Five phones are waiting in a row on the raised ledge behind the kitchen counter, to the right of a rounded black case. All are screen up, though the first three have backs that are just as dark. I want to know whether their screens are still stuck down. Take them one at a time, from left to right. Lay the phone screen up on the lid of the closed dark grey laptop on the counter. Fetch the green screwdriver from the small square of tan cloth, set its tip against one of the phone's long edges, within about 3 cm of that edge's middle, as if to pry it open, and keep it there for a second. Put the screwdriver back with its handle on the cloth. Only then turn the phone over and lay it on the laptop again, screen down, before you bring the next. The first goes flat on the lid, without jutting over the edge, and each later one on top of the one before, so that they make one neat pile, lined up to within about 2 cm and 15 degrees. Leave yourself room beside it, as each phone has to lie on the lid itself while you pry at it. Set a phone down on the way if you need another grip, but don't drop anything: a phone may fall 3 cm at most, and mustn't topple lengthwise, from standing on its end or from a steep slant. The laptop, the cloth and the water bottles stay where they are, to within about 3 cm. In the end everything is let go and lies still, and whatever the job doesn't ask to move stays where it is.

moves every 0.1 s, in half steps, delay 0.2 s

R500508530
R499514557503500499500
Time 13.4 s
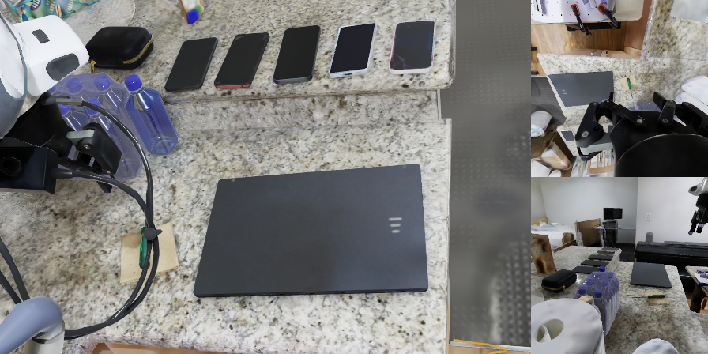C544 R410619373491598520402488514087e452548246

R499528606503500497500
R503536645505500493500
R500542676503500491500
R496546694503498492500
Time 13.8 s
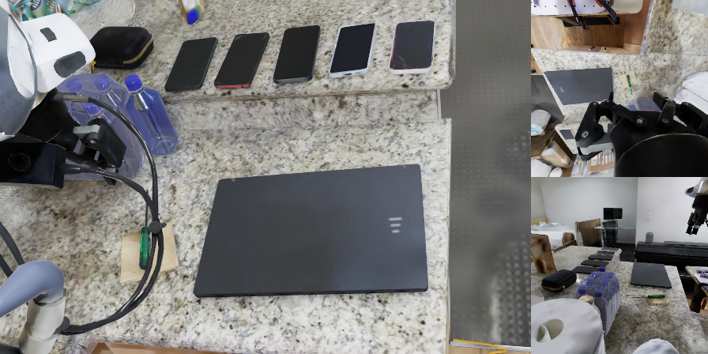C544 R410621382491597523402488515087e450545254

R492548700503498492500
R491548702502498494500
R489546702502500494500
R487544703502502494500
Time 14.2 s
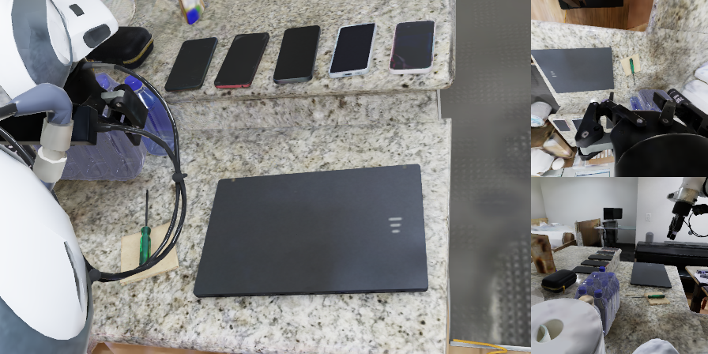C544 R411628407496596527401492513087e447539278

R485544702503502497500
R484544704505502498500
R486544705505502498500
R488546705505504498500
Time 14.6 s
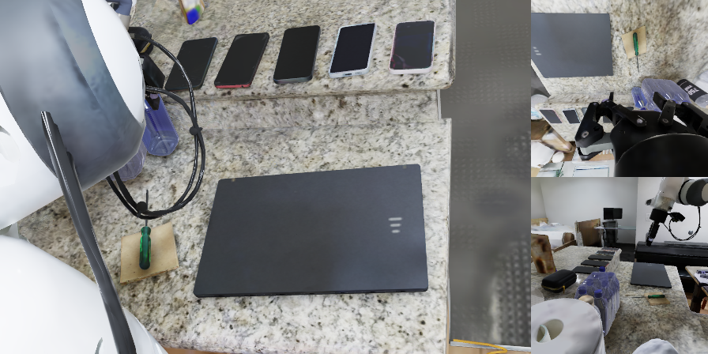C544 R411635433499596529401495513087e448540306

R492548707505504498500
R496552706506504496500
R502560702506504494500
R506568697505504493500
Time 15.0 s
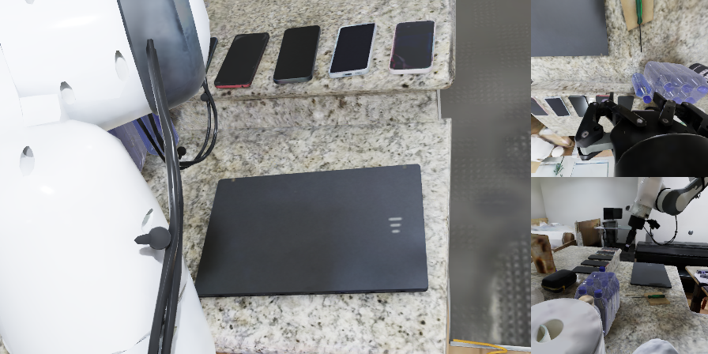C544 R410641457500595532401496513087e449548328

R510572679505504493500
R515574664505504493500
R516562632505502493500
R514548606503500492500
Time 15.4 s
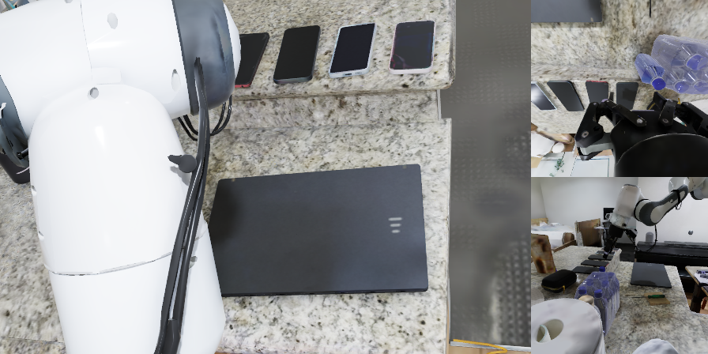C544 R412652484502594535401497514087e448566349

R509524571503500492500
R505504546501500492500
R503492527500500494500
R503488516500498494500
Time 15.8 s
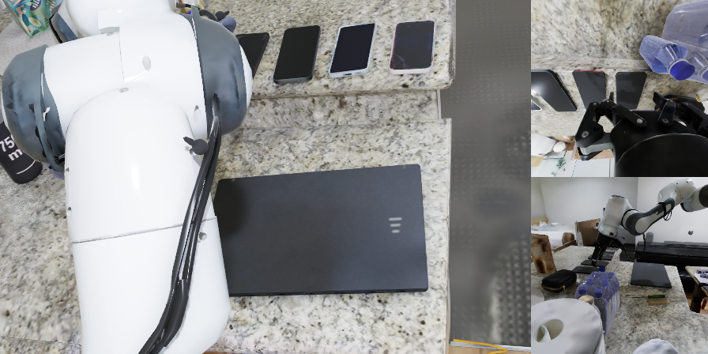C544 R413660495503593537401497515087e446579358

R505490510500498494500
R508494507500498494500
R506498506
R503500503
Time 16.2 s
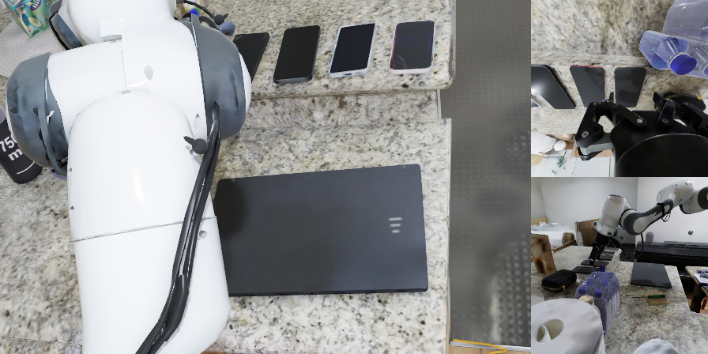C544 R413659497503593537401498515087e446581359

hold
hold
hold
hold
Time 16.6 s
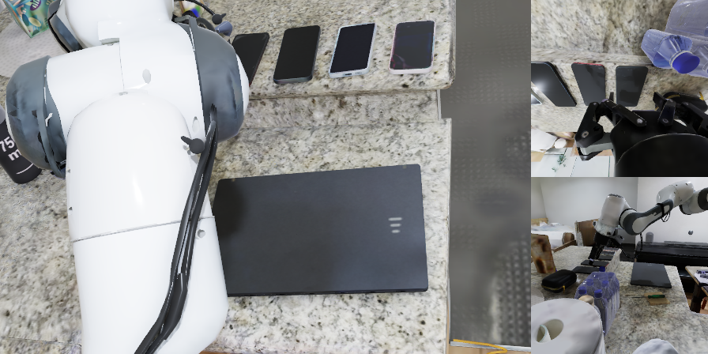C544 R414658497505593537401500514087e445582360

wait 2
R502518511
R503534522
R504538525
R502544526
R500542525
R498534523
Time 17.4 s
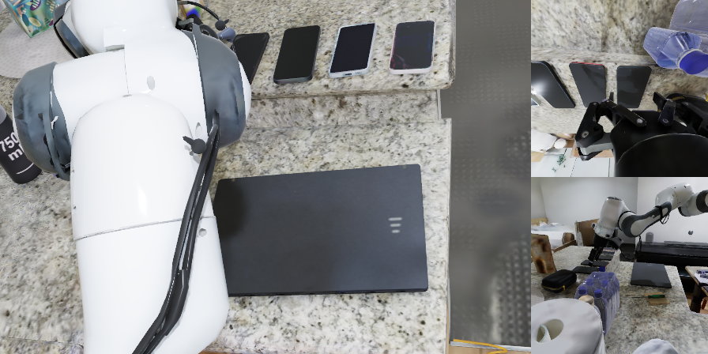C544 R415662499505593537401500514087e445585361

R497528520
R497520516
R497516514
R498516512
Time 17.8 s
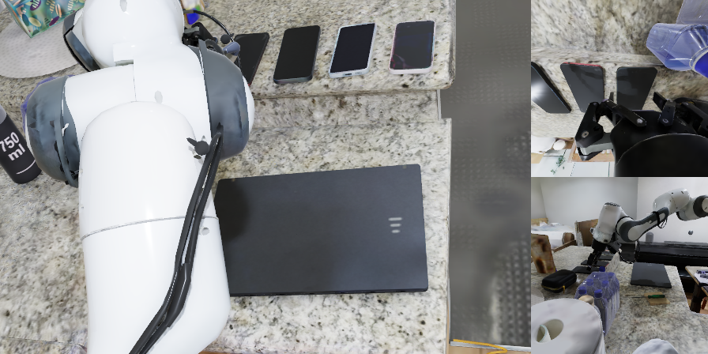C544 R415668501505593536401500514087e444591363

R499518510
R499520508
R499514508
R499508508
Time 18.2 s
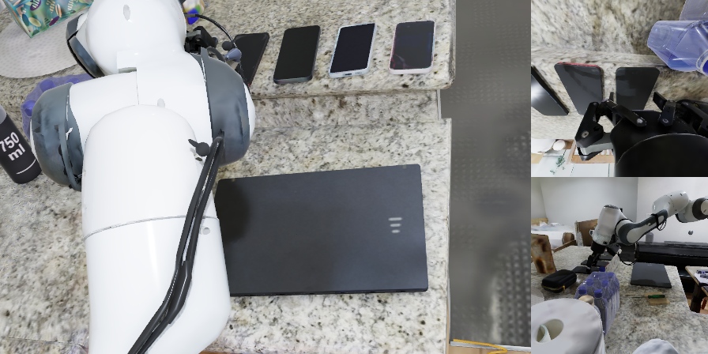C544 R415670502505593536401500514087e443593364

R499502508
R498500506
R498500506
R499500504
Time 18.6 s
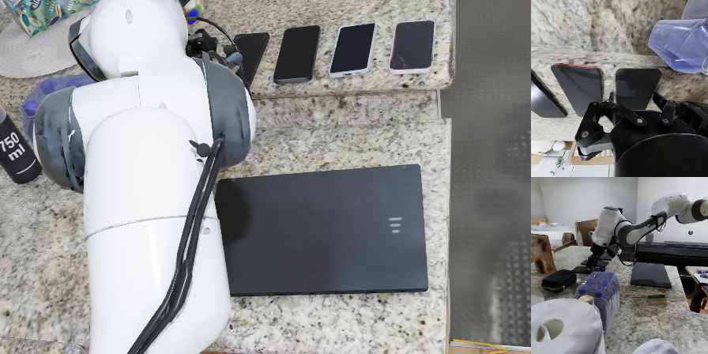C544 R415671502505593536401500514087e443594365

R499502504
hold
hold
hold
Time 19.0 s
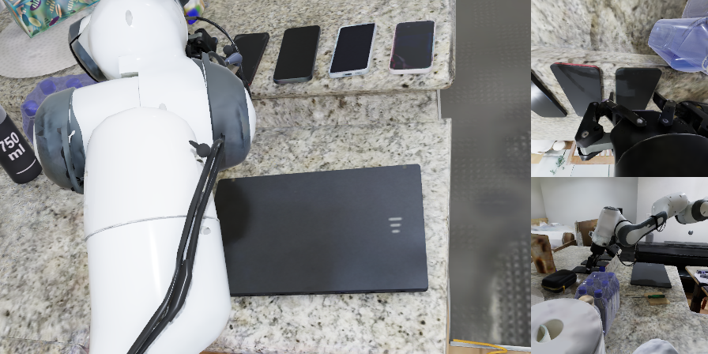C544 R415672503505593537401500514087e443595365

hold
hold
hold
hold
R500500500500500500460
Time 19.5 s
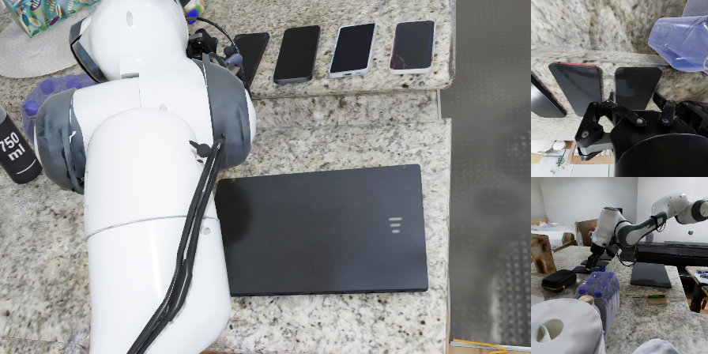C544 R415672503505593537401500514087e443595365

R500500500498500499460
R501500498498500499460
R501500498498500499460
R501500498498500499460
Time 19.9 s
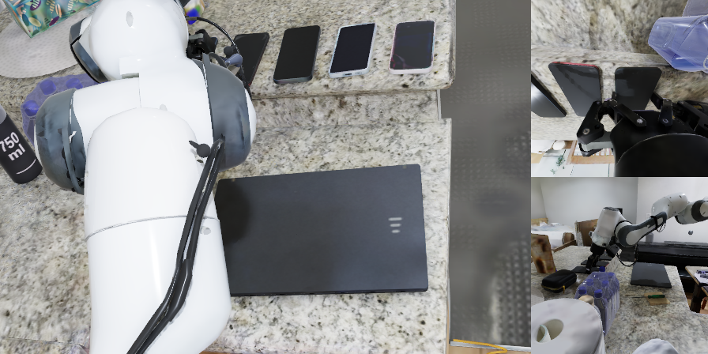C544 R415672503505593537401500514079e443595365

R501500498498500499460
hold
hold
hold
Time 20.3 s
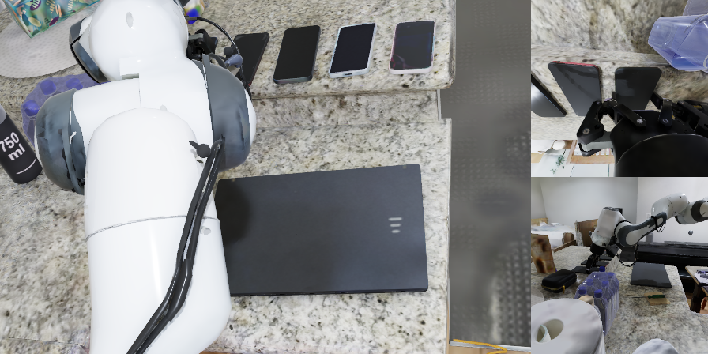C544 R415672503505593537401500514079e443595365

hold
R500470494
R499440489
R509394475
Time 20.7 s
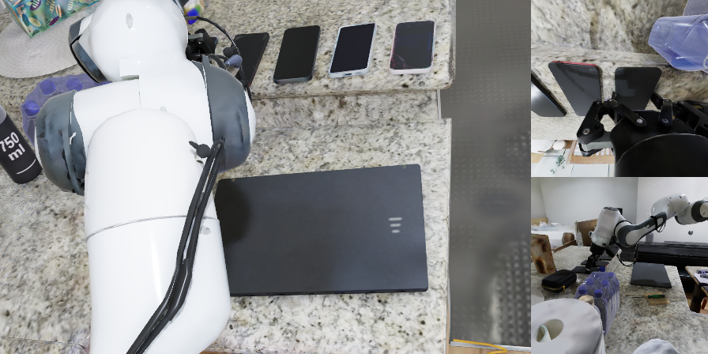C544 R415671503506593537401500514079e443595365

R517350457499496502490
R551368420499490502490
R552406416497490501490
R583450383495484502490
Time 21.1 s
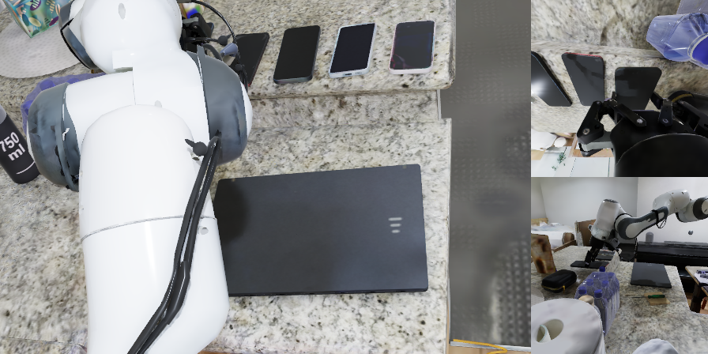C544 R416660503506592538401501514079e444590363

R600484359497478503490
R616500337499474504490
R628502320499472502490
R628498307500472500490
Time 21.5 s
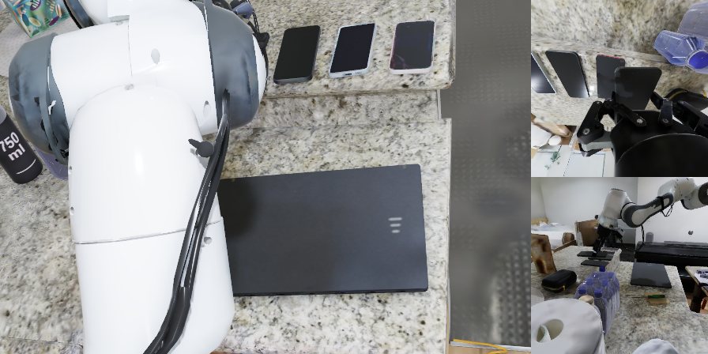C544 R428652494503593537400500506079e452573355

R624494302500472500490
R619490302501472498490
R616490305503472497490
R619492310504474495490
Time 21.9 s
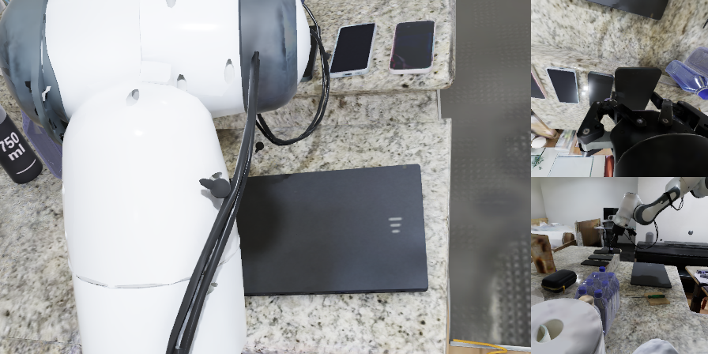C544 R451653473495593536400498491079e464556338

R619494315504474495490
R622496320505474493490
R621498322505472491490
R622502324505470491490
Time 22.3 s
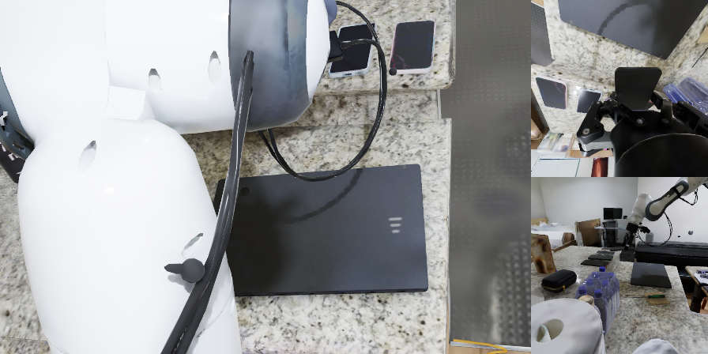C544 R468654454488593534402495479079e467547324

R608520322503458491490
R597538318501446490490
R570562328501432490490
R549578341501422492490
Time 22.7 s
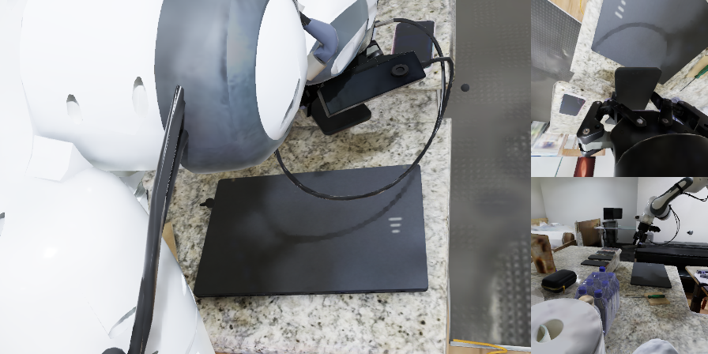C544 R486656433481592534408496461079e465542313

R518590362502416494490
R499598381502414494490
R487604396501414496490
R482608405501412496490
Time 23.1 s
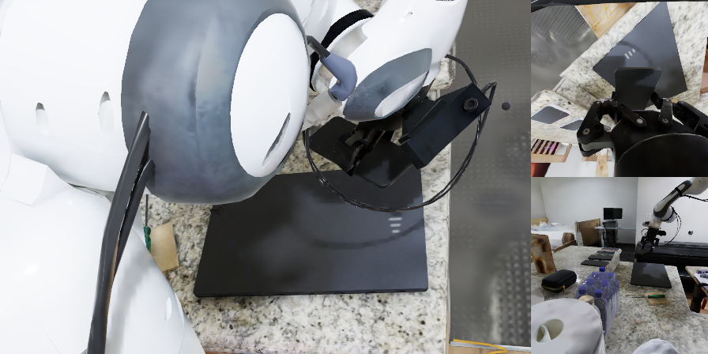C544 R495667412471592525431498428079e466541310

R485606410499418496490
R488602413499422497490
R494588432499444497490
R497576448499462497490
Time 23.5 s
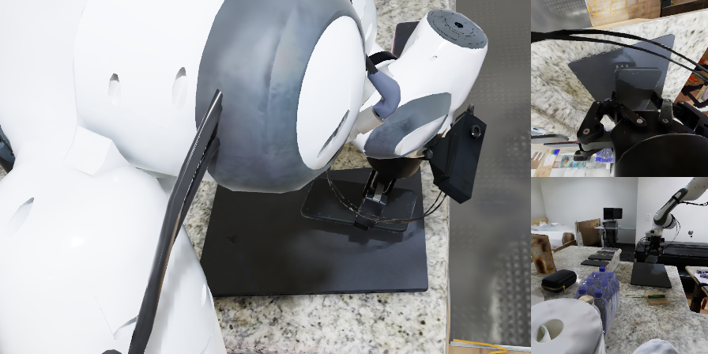C544 R491684400463592511473500404079e474544315

R504548465499480496490
R507524479500490494490
R509508486500496494490
R510498489500498494490
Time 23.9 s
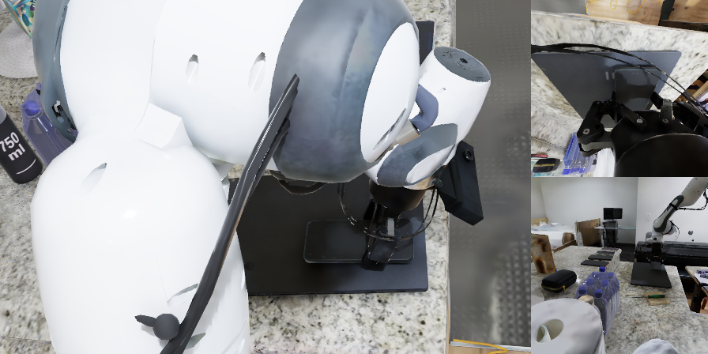C544 R490693395460592504488499401079e479548319

R511508487500500494490
R509518486498500493490
R507518486500500494490
R503516484
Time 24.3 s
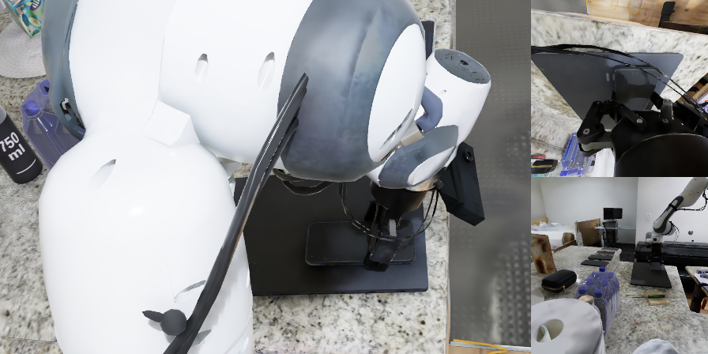C544 R491694395461592504489500401079e480548320

R503510484
R503506484
R503504484
R503504484
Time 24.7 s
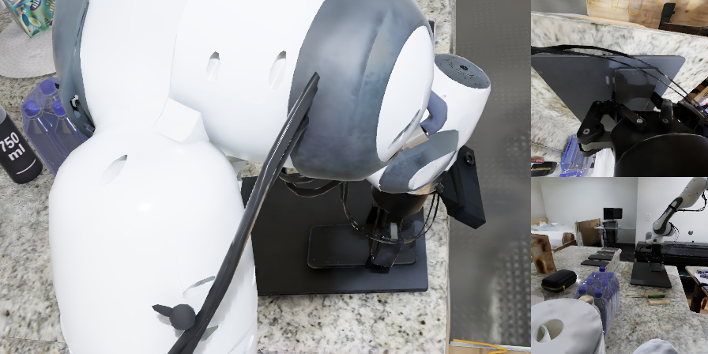C544 R491695395461592504489500401079e481549320

R501502485
R499500485
R498500487
R498500487
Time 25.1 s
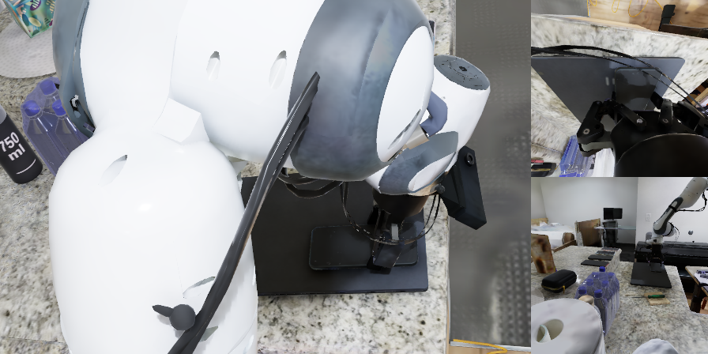C544 R491696395462592505489500401079e481549320

R498500489
R498500493
hold
hold
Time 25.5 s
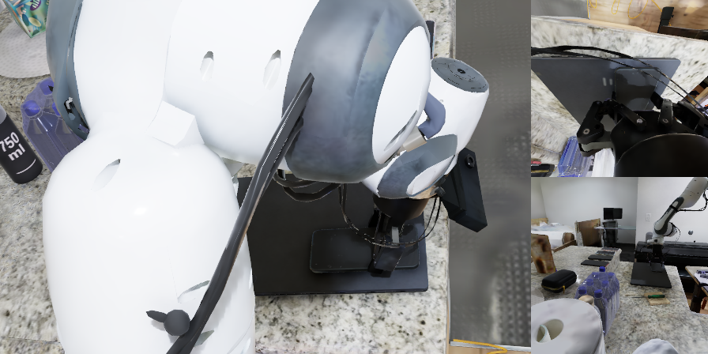C544 R492696393463593504489500401079e480548319

R497500503
R497500503
R497500503
R497500503
R497500503
R497500503
R497500503
R497500503
R497500503497500501514
R499500504499500502508
R499500502499500502508
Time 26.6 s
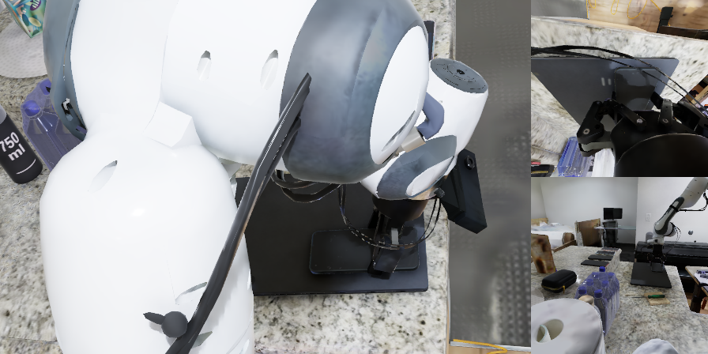C544 R491696393463593504489500401079e480548319

hold
hold
hold
R503500503
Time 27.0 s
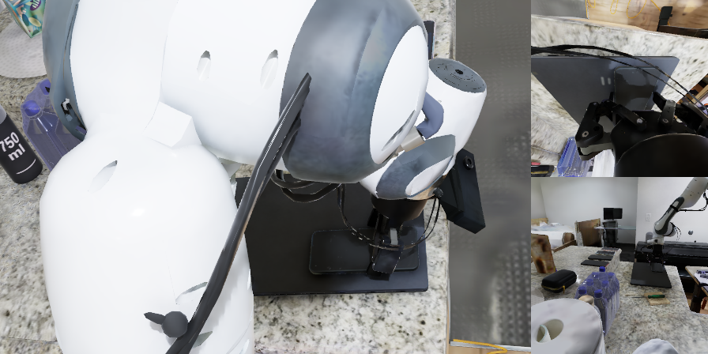C544 R491696393463593504489500401087e480548319

R503500503
R503500503
R503500503
R503500503
R503470503
R501442503
R461420510504478495500
R421404513508458490500
R375418518514436484500
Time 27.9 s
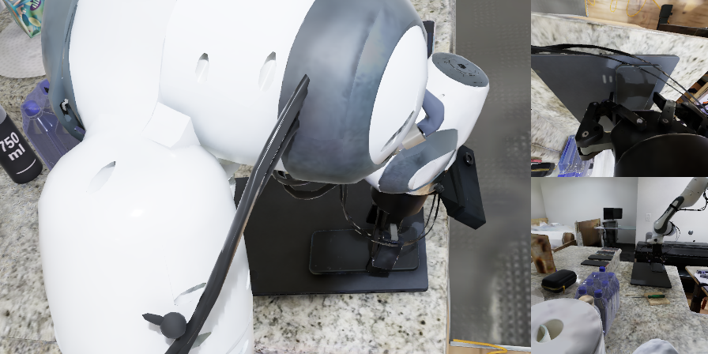C544 R491693394461592503490499401087e479547319

R347438521515420480500
R335462513518412479460
R337478507518410479460
R345488508518410479460
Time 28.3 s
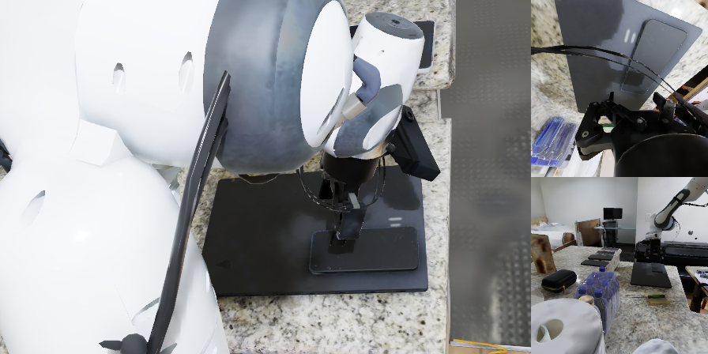C544 R474683400465594498519505402086e469544316

R353492515520410479470
R354496519522410480479
R354498525523410483489
R349502532522410484500
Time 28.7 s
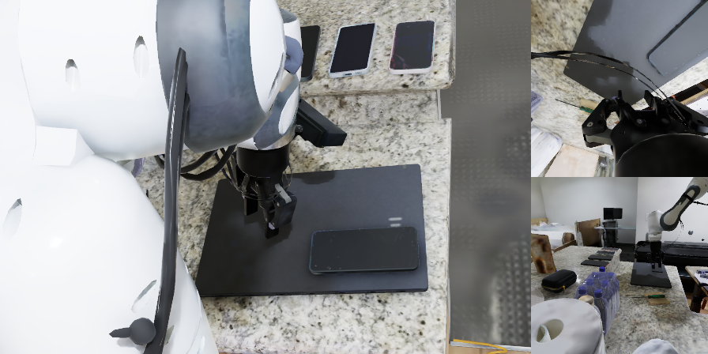C544 R448680402476597491560507420050e461543316

R345508539520410486500
R339516544519410488500
R336520547518410491500
R342522547515418493500
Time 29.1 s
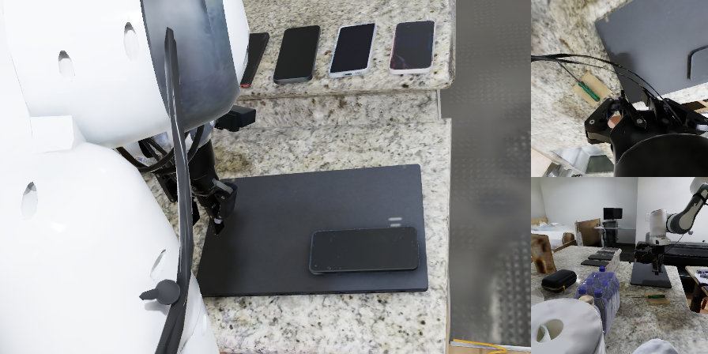C544 R426680405491599492590505456043e456544320

R350522543515424494500
R379520537511438498500
R405516529507452498500
R444512521504468499500
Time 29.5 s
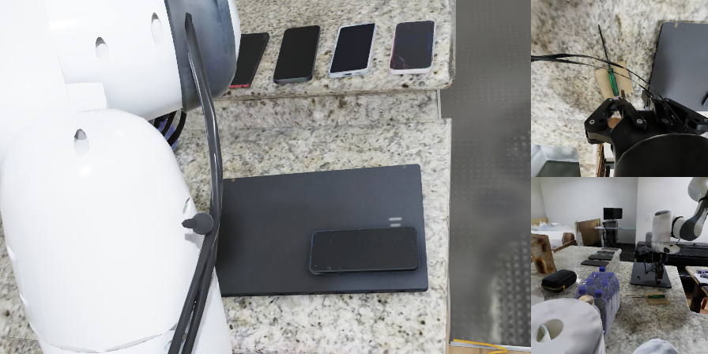C544 R401682411500600499600500499043e454548329

R471508515502480501500
R488504511500488500500
R494502506500492500500
R493500502500492500500
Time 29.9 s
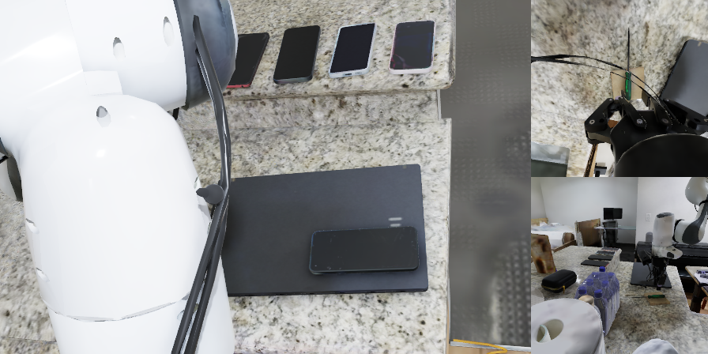C544 R395683413500600500600500509043e452551334

R491500501502492501500
R492500499
R492500499
R496500501
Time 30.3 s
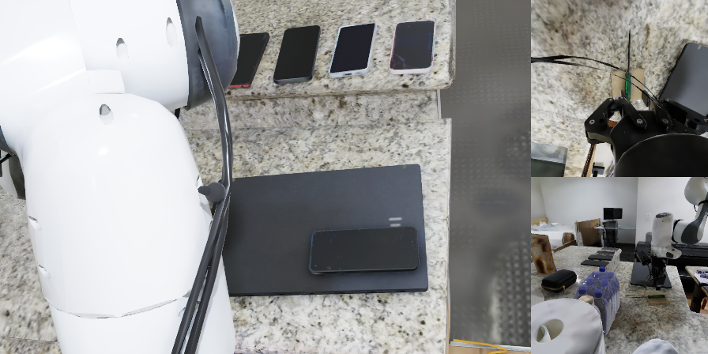C544 R395683414500600500599500512043e452552334

hold
hold
hold
hold
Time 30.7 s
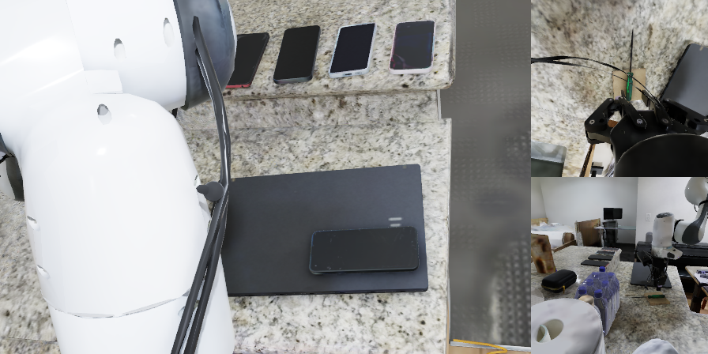C544 R394683413500600500599500513043e452552334

hold
hold
hold
hold
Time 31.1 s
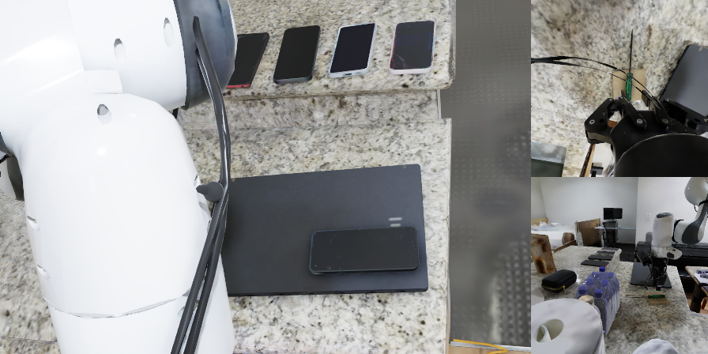C544 R394683414500600500599500513043e452552334

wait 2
R501522498
R501542498
R499564497
R497578497
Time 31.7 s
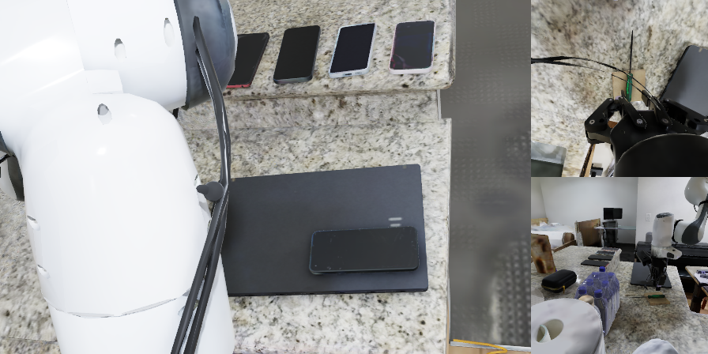C544 R394684414500600501599500514043e452552335

R493574495
R493562495
R494538500
R495518502
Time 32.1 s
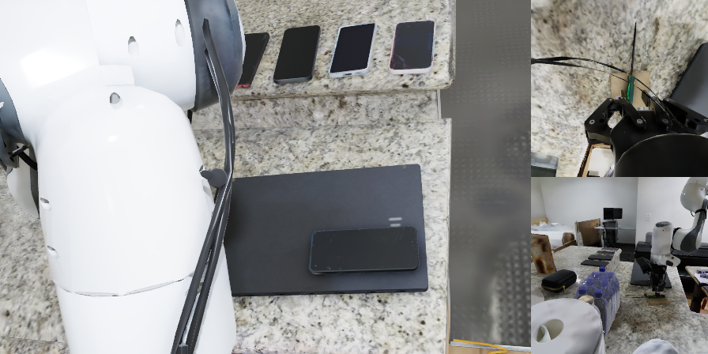C544 R395695413500600500599500515043e452556340

R494504506
R494498506
R494498506
R496498505
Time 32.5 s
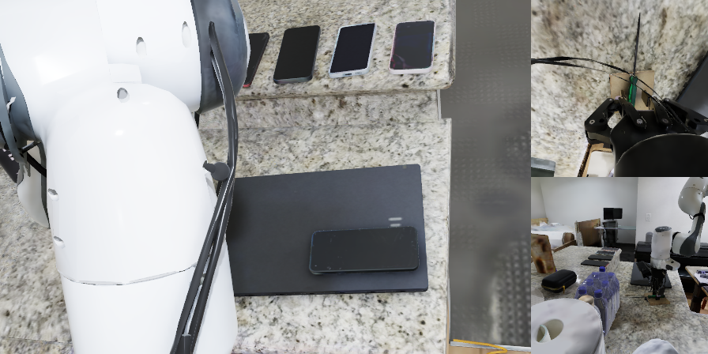C544 R395697413500600500599500515043e452558342

R497500503
hold
hold
hold
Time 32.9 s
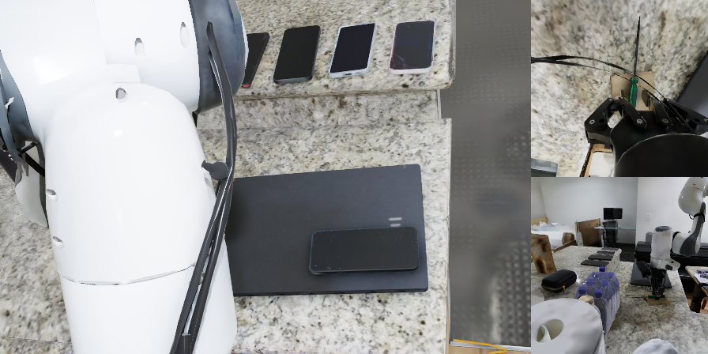C544 R394697414500600501599500513043e452558342

hold
hold
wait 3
R502498501498500499460
R503498499498500499460
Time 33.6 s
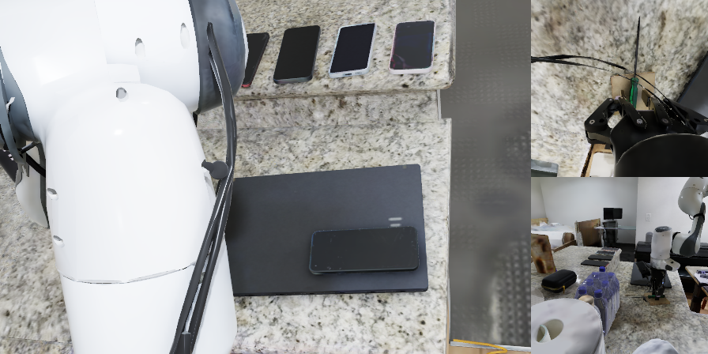C544 R394697414500600501599500513043e452558343

R501498498498500499460
R501500498500500500469
R499500497500500500479
R499500497500500500482
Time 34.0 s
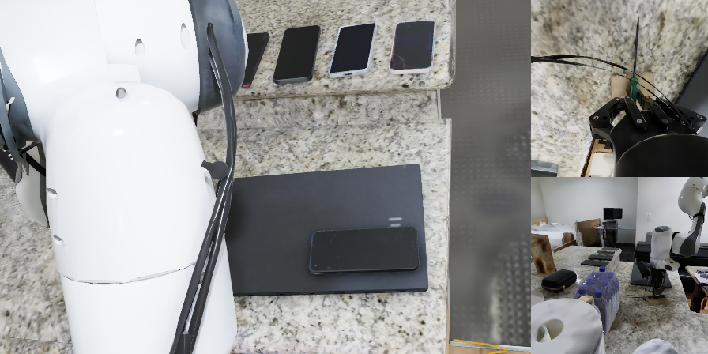C544 R394697414500600500599500513019e452558343

R499500497500500500482
R499500497500500500482
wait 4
R501472498
R501444498
R523412506497522501490
R549386513497544503490
R578400521496564505490
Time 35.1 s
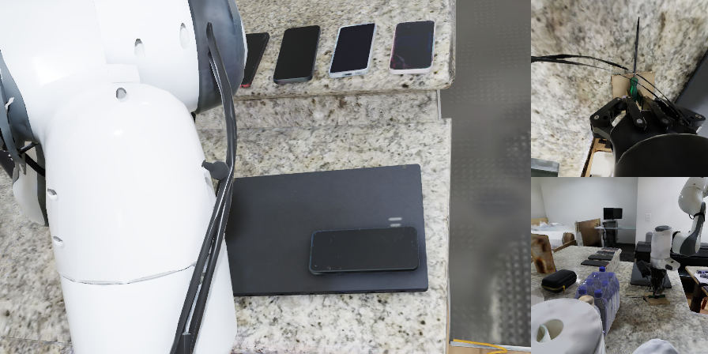C544 R394695414500600500599500512018e452557341

R595424520494576504490
R598454515494584506490
R596476510492586506490
R594486509492588506490
